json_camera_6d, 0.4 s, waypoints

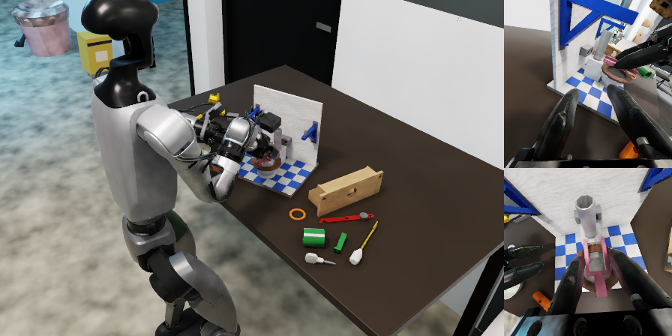R 46 -42 1225, 36 21 91, 84 34 -42, 34. L -41 -77 1306, 94 33 -6, -16 30 -94, 40. Camera 783, 0 -80 -60
{"right": {"position": [0.046, -0.042, 1.225], "rotation": [0.394, -0.918, 0.054, 0.844, 0.338, -0.416], "gripper": 0.034}, "left": {"position": [-0.041, -0.077, 1.306], "rotation": [0.293, -0.897, -0.331, -0.160, 0.295, -0.942], "gripper": 0.040}}

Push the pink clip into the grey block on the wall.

{"right": {"position": [0.042, -0.044, 1.227], "rotation": [0.385, -0.921, 0.057, 0.849, 0.329, -0.413], "gripper": 0.000}, "left": {"position": [-0.041, -0.077, 1.306], "rotation": [0.294, -0.897, -0.331, -0.161, 0.295, -0.942], "gripper": 0.040}}
